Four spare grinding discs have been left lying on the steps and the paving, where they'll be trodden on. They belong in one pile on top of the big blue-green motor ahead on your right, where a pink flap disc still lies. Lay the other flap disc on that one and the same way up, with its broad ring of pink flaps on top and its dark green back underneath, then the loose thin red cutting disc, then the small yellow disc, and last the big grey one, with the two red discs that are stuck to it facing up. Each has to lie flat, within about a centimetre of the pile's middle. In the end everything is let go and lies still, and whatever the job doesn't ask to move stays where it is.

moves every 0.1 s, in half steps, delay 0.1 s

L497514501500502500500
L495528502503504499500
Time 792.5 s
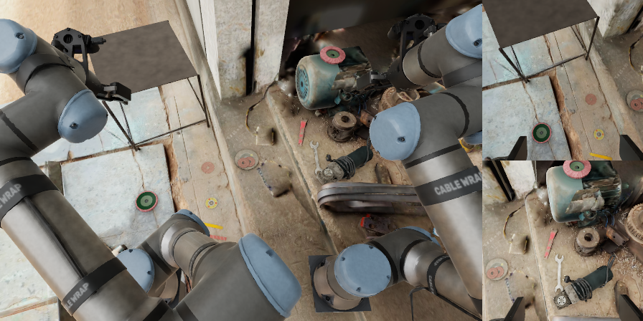C559 R586634376499587549600500504087 L420638371503589546600497499087

L488560504503510499500
L481588505505516498500
L472630506508524497495
L465662507509530495495
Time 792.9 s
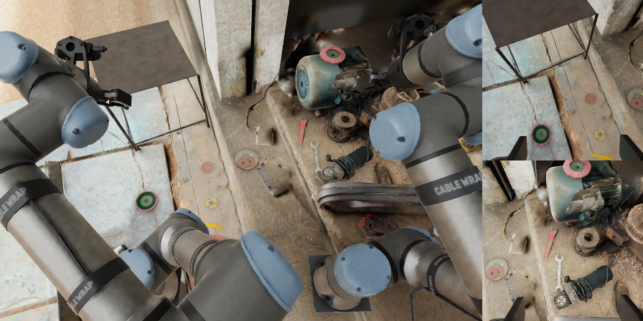C559 R586634376499587549600500504087 L419644371505588547600497496087

L459690509510534496492
L457706511510536496490
L454716512513538494491
L455722510513540494494
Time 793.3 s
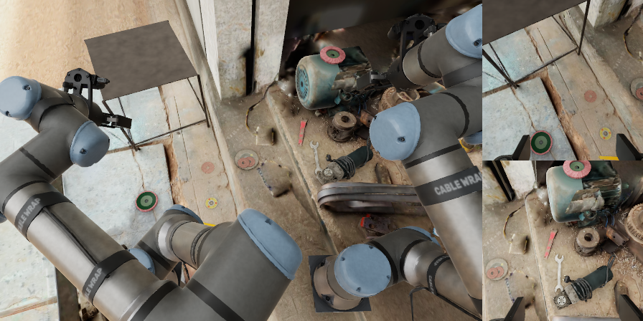C559 R586634376499587549600500504087 L414666372513586549598495482081

L455724510513540494492
L455724510513540494495
L456726508513540494493
L458724509513540494494
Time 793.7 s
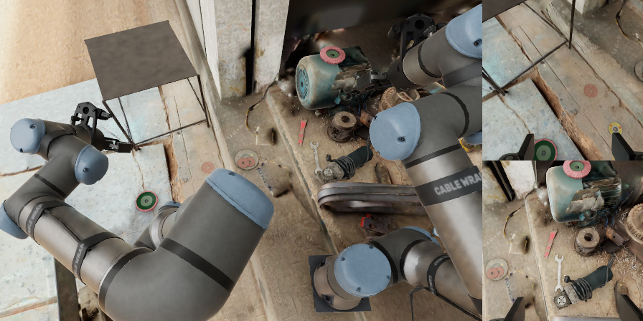C559 R586634376499587549600500504087 L408693374523584550594495466075

L458726509513540494492
L458726509513540494494
L458726509513540494492
L458726509513540494494
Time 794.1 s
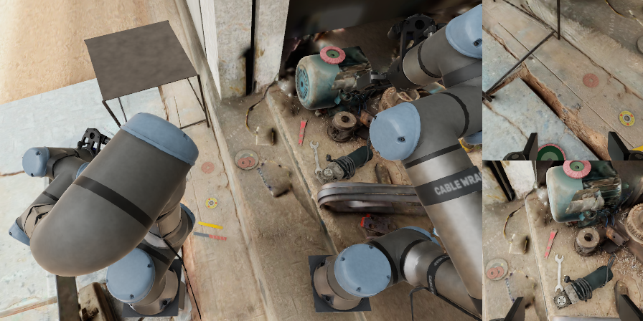C559 R586634376499587549600500504087 L402720375533580549586495450069

L458726509511540494493
L458726509511540494494
L455726510513540494493
L456728508513540494494
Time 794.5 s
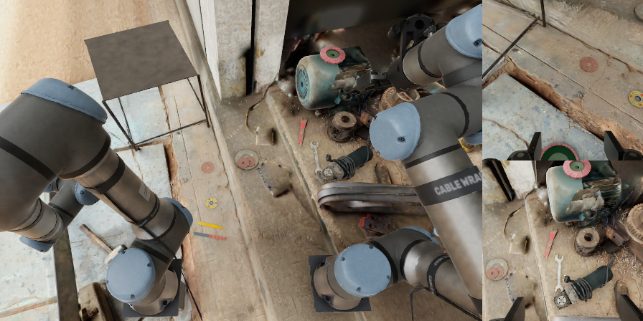C559 R586634376499587549600500504087 L396747376544577546577495436062

L456722508513538494493
L458716509512538496494
L463696507510534496494
L465678505508532497495
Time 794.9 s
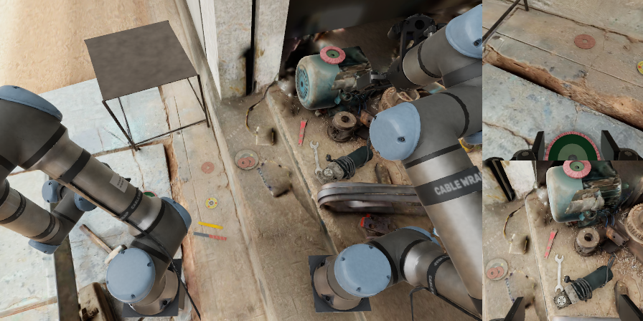C559 R586634376499587549600500504087 L391773378553574542565497424057

L472648504508526497500
L477624504506522496500
L483594504505516498500
L486572503503512497500
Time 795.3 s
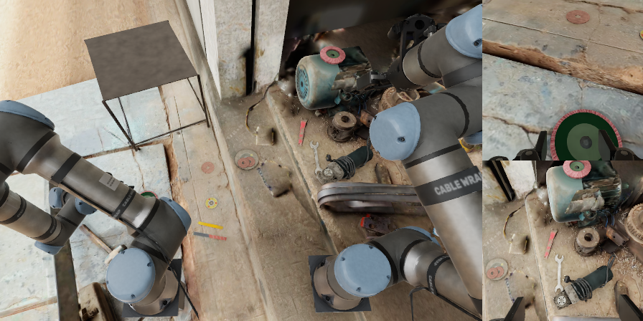C559 R586634376499587549600500504087 L387792378558572538556499417053

L491548501503508499500
L496530500
L498516499
L500508500
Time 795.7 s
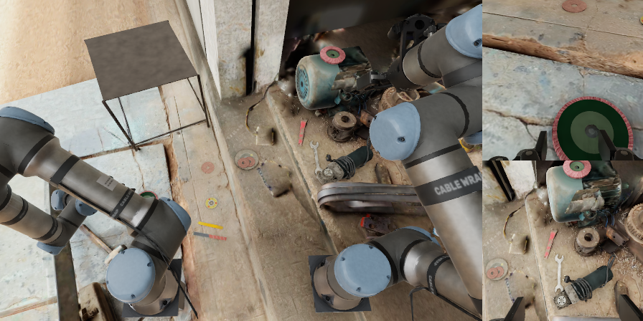C559 R586634376499587549600500504087 L386799379560571537552500415053

L500504500
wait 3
L512508507
L523516513
L535526521
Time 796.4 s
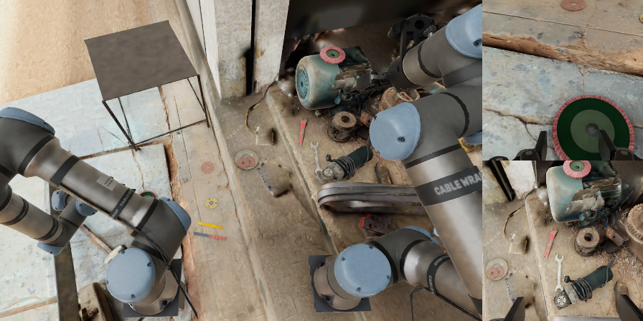C559 R586634376499587549600500504087 L386800379560571537552500415053

L543532528
L536534523
L529536518
L517534511
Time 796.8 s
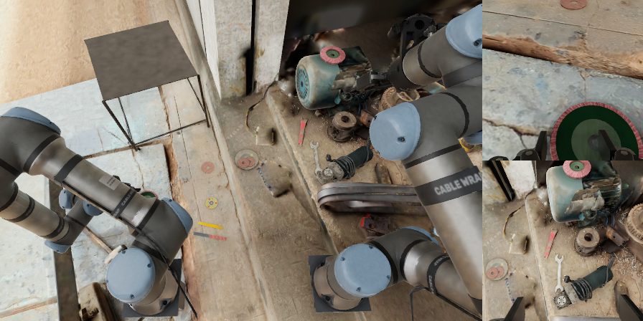C559 R586634376499587549600500504087 L390803381560571536552500414053

L510532506
L505524504
L503516503
L501508503
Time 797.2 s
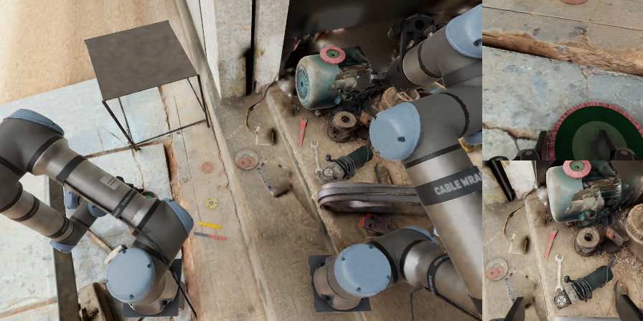C559 R586634376499587549600500504087 L392807382560571537552500414053

hold
hold
L501500498500500500476
L501500498500500500476
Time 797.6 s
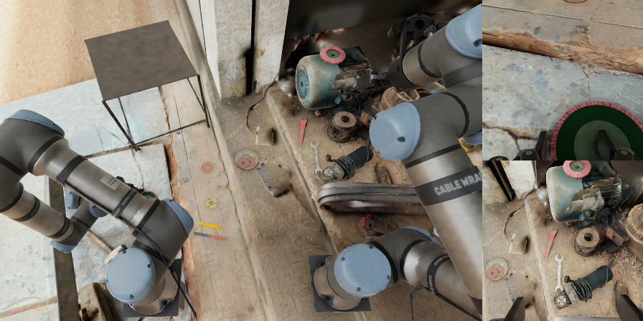C559 R586634376499587549600500504087 L392808383560571537552500415053

L501500498500500500476
hold
L500500500500500500483
L500500500500500500484
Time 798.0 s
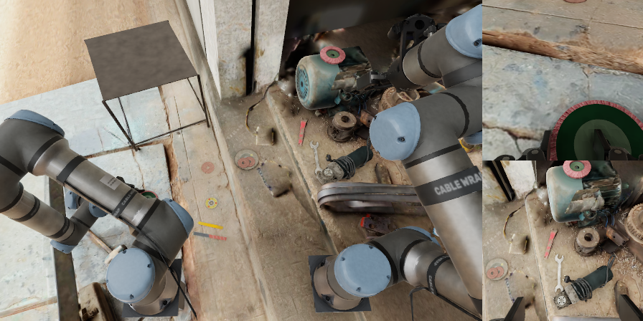C559 R586634376499587549600500504087 L392808383560571537552500414045

L500500500500500500484
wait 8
R490508504500502504500 L502486501
R482518508501502509500 L502472501
R458540520503506519500 L503438503
R437558526504510528500 L501406507
R408586540507514542500 L506368511500500500488
R385608550507518552500 L509342515500500500493
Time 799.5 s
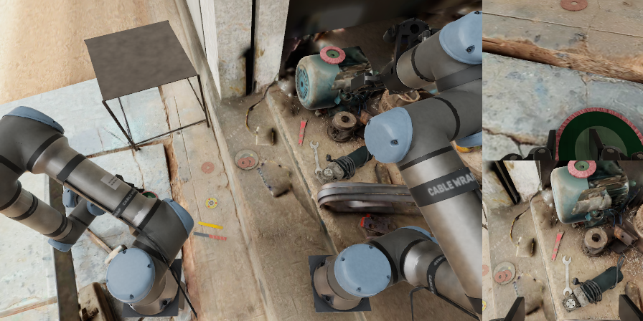C559 R582638378494587550600506501087 L392802383561571537552500414033

R364626559509520564500 L525326523
R500500500500500500500 L500500500
R500500500500500500500 L500500500
R527474487499496487500 L495532496
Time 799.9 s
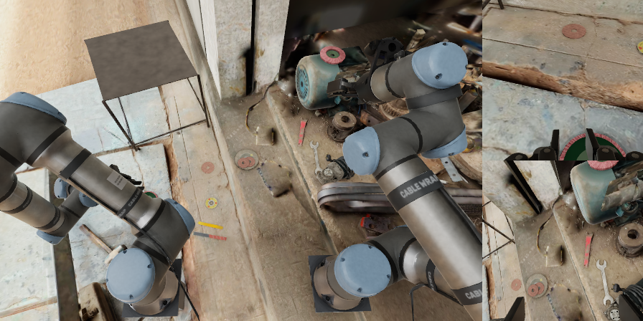C559 R570649384481583553597525495087 L393787384561571536551500414028

R527474487498496488500 L495520496
R516484492499498493500 L496508498
R510490496
R505494498
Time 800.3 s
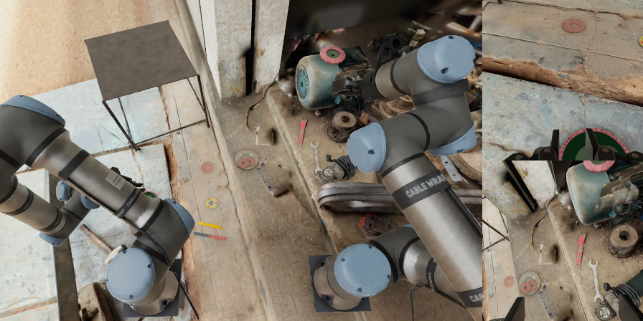C559 R573646382484584552598520497087 L393790384561571536552500414028

R503496499
hold
hold
hold
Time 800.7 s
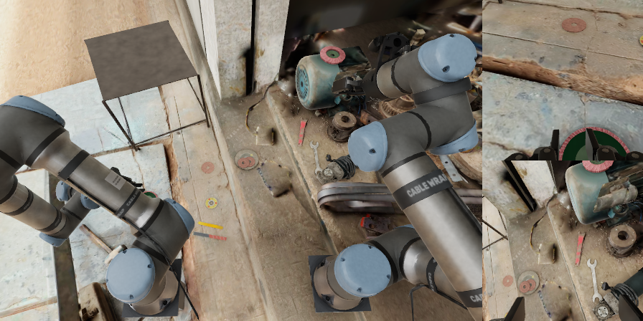C559 R574646382485584552598520497087 L393791384561571537552500414028

L495506496500496500500
L492512493500490500500
L483528482500480500514
L478542474500470500514
L473550470500466500520
L473552470500464500520
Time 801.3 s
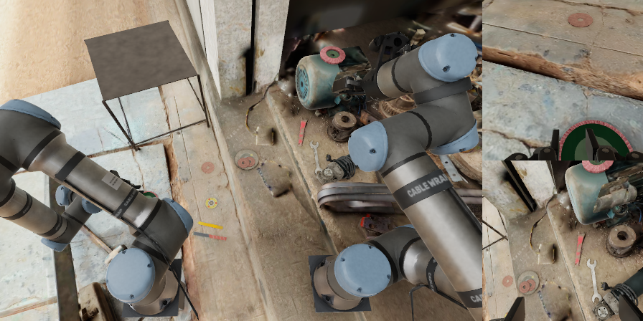C559 R574646382485584552598520497087 L391793382558571541557500418032

L478542474498470499515
L483534478499476497509
L491522485501484498505
L495512491501490498500
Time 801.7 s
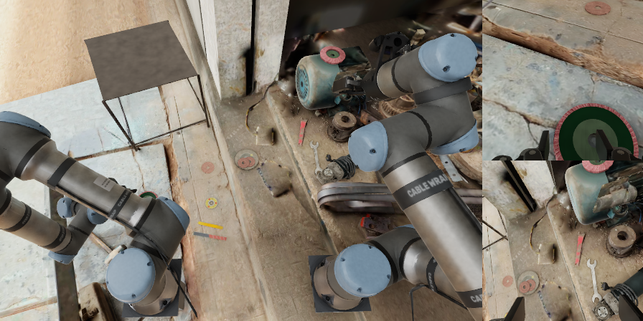C559 R574646382485584552598520497087 L388799379552571548568500426049

L500506496
hold
hold
hold
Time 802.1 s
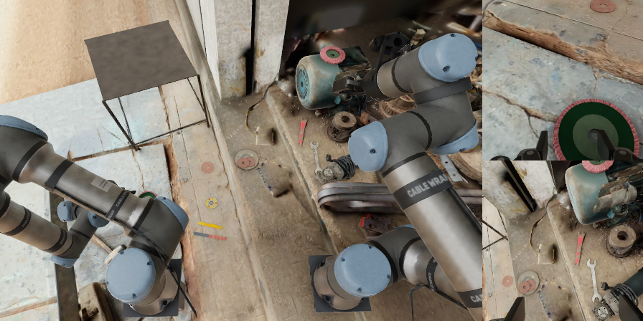C559 R574646382485584552598520497087 L387800378551571549570500428051

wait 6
L506508507
L514514514
L520524519
L525530523
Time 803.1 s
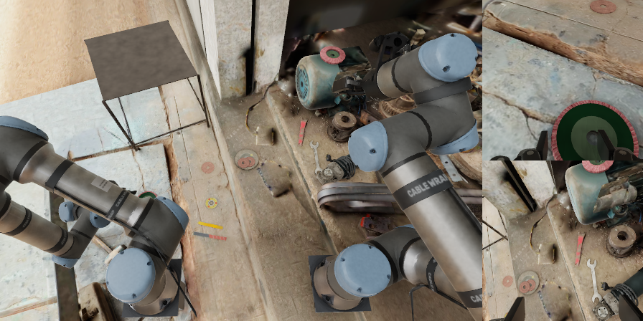C559 R574646382485584552598520497087 L388801379551571550570500429051

L520534519
L516534515
L509532510
L504530506
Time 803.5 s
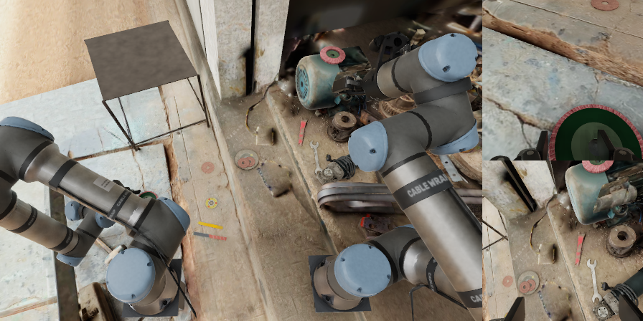C559 R574645382485584552598520497087 L391804381551571550570500429051

L502522505
L501514503
L499508502
L499504502
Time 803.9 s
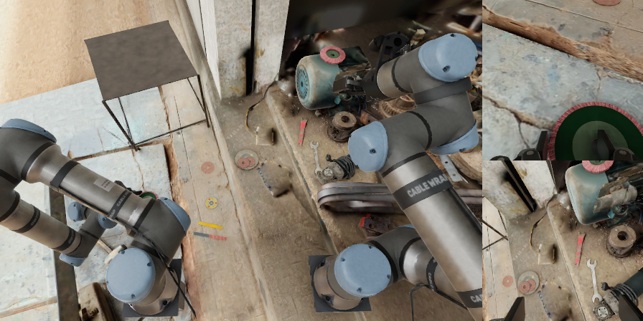C559 R574645382485584552598520497087 L391807381551570550570500429051

hold
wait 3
L500502500
L500502500500502500477
L500502500500502500477
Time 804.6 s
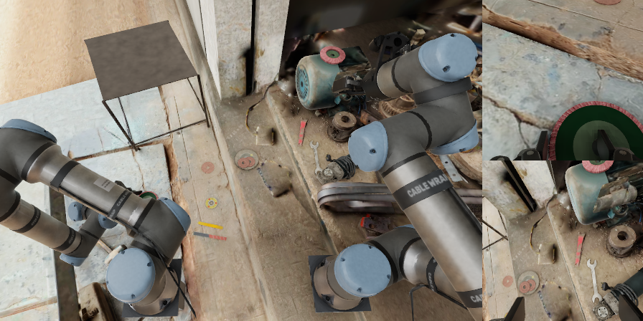C559 R574645382485584552598520497087 L391808382551571550570500429051

L500502500500502500477
hold
L499494497499500502483
L499496497499500502483
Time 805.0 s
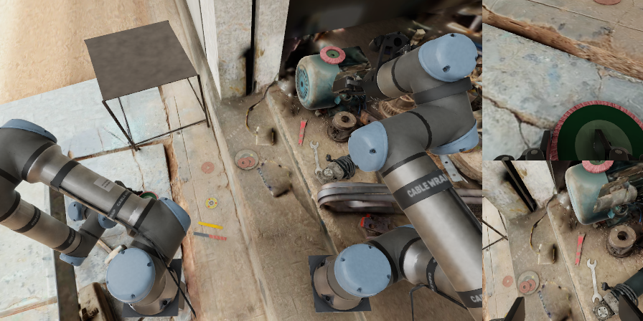C559 R574646382485584552598520497087 L391808382551570550570500428046

L499496497499500502483
L499496497
L499496497
hold
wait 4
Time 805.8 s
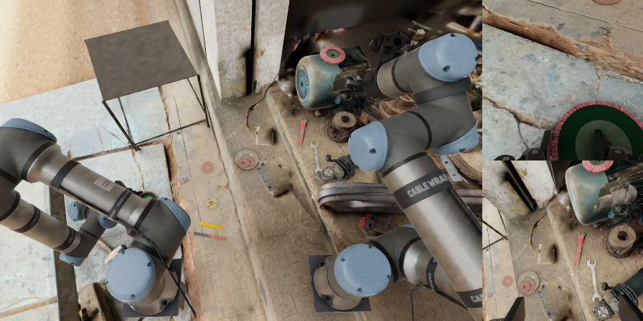C559 R574646382485584552598520497087 L391807381550571549570500428045

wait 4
R492508503500502504500 L500496500
R484516508501502507500 L500490500
R461536517503506519500 L502482501
R442554526504508528500 L502476501
R413580538507514542500 L507454505
R390602548508516551500 L510432508498502499490
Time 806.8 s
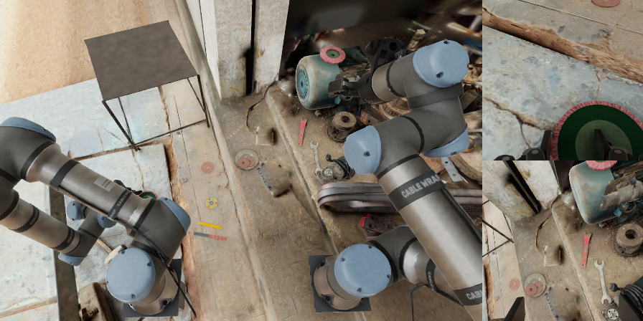C559 R570649384481582553596526495087 L391805381550571549570500428045

R369620557510520560500 L522400515498504499490
R357632561510522567500 L532374522499506497490
R347638563510522571500 L548358530501508498490
R345642562509522573500 L562350538501508498490
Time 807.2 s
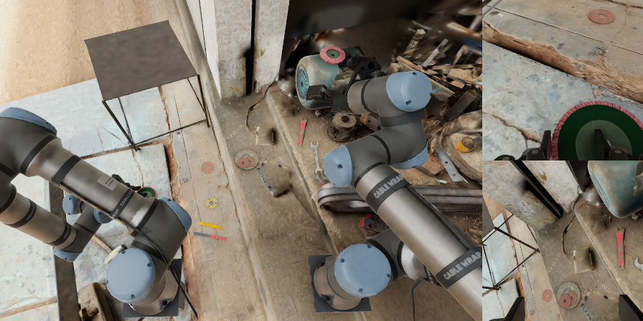C559 R555663392467574559587548489087 L393794383551571548569500427045

R343644562510522575500 L585350552500510500490
R343644562510524575500 L604352562500510500490
R344644560510524575500 L625362574500510500490
R343646562510524577500 L640372580500510500490
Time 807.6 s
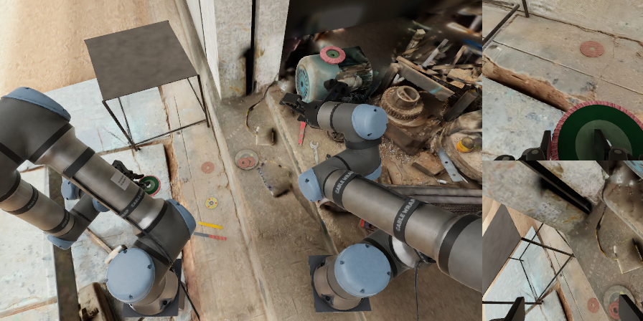C559 R536680400453559565568572484087 L402776389553571546566500425045

R346644561510524575500 L652380588500510500490
R350642560510522575500 L658388590500508500490
R362634552509520568500 L662390591501508498490
R375622547509518564500 L663392592501508498490
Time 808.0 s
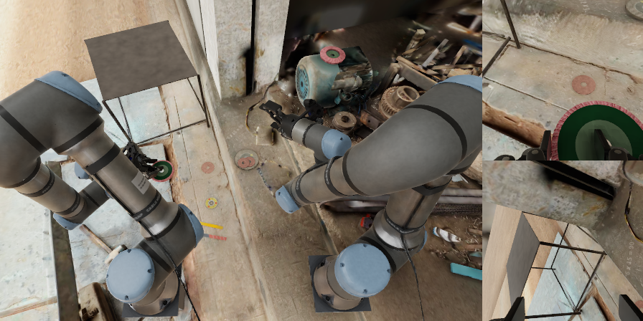C559 R519695408445542572544588482087 L419762399555571544563500422045

R399602537507516552500 L663392592501508498490
R418584532506514543500 L663392594500510500490
R439560523504510532500 L663392594500510500490
R456544517504508523500 L664392595500510500490
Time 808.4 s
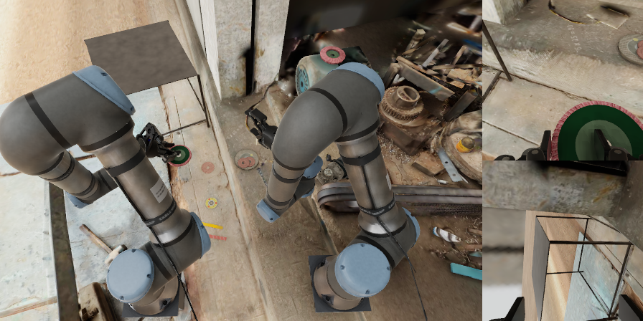C559 R506708413442526577521596483087 L438749410556571542560500420045

R472528510503504514500 L664394595500510500490
R483516506501502509500 L664394595500510500490
R490508504 L661396593500508500490
R495502502 L660396591500508500490
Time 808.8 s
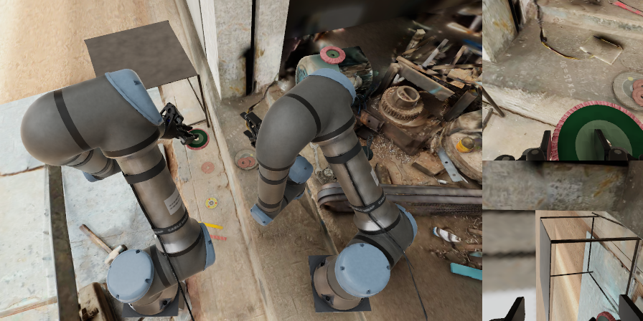C559 R502713415442521579514598483087 L457736422558571540557500418045

L647404583501508498490
L635410576501508498490
L616424564501506498490
L599436555
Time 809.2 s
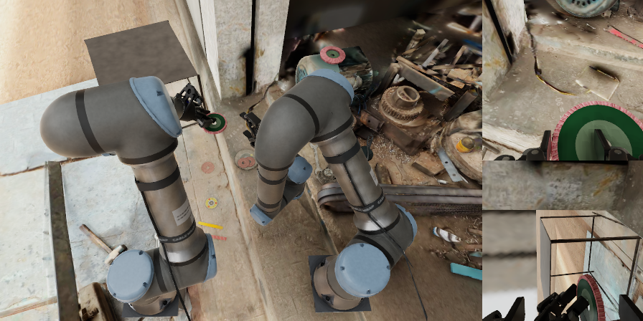C559 R501713415442521579513598483087 L475725432560571538554500416045

L576452542
L556464531500504500490
L537478521
L523488513
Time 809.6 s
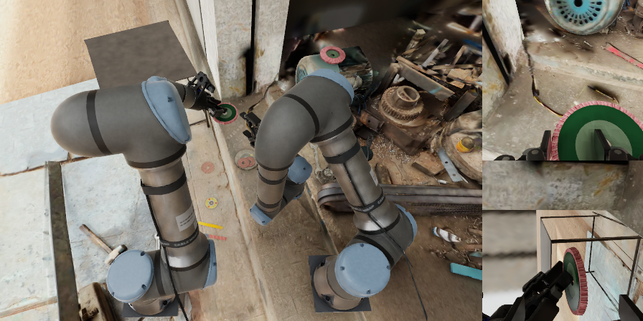C559 R501713415442521579513598483087 L485718437560571537552500415045

L512494507
L507498503
L504500502
hold
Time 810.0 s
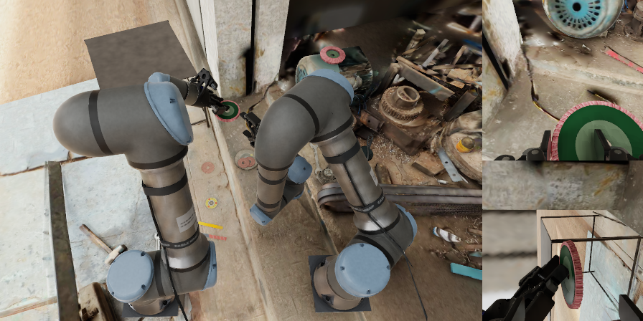C559 R501713415442521579512598483087 L486717439561571536552500414045

hold
hold
R496506505507500505488
R492512510511500509488
R484520517521500517465
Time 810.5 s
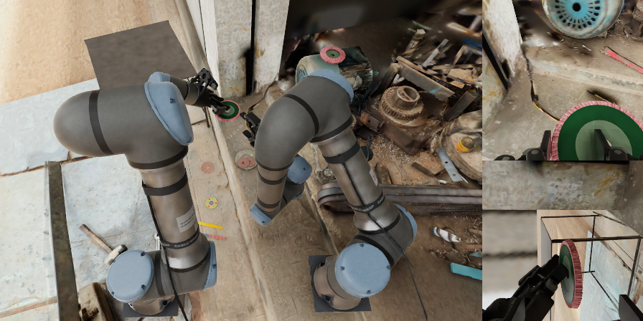C559 R501713415442520579512598484087 L487717439561571536552500414045

R477526525530500523465
R476526527531500524460
R476524527530500523465
R475520529522502515462
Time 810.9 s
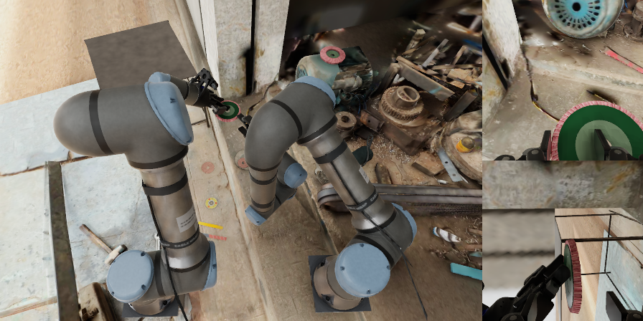C559 R498715418441507580504600494061 L487717439561571536552500414045

R474516533513502510475
R476512531507502505477
R477508530503500503483
R485506522502500501464
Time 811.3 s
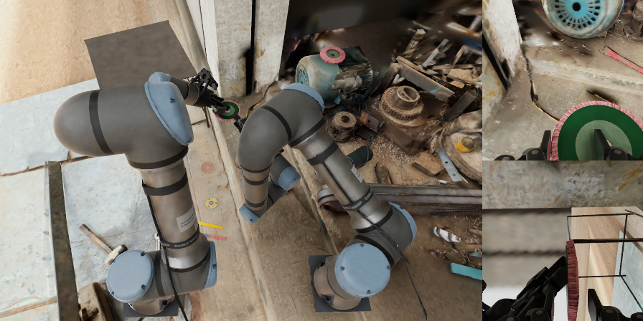C559 R495717421441498581499600501033 L487717439561571536552500414045

R491504516500500500470
R496502509500500500473
R498502506500500500476
R500500504500500500483
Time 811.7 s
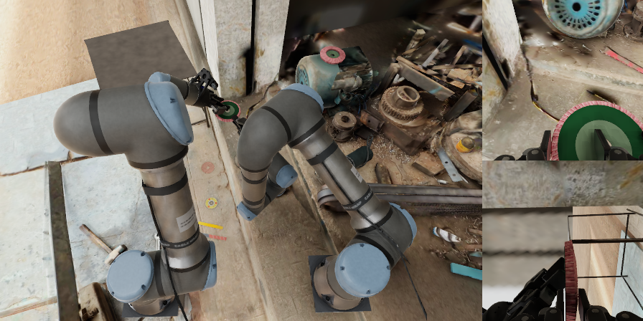C559 R494718423441498581498600502014 L487717439561571536552500414045

R501498503500500500488
R501498503500500500488
R501498503500500500488
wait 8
L501500498500500500514
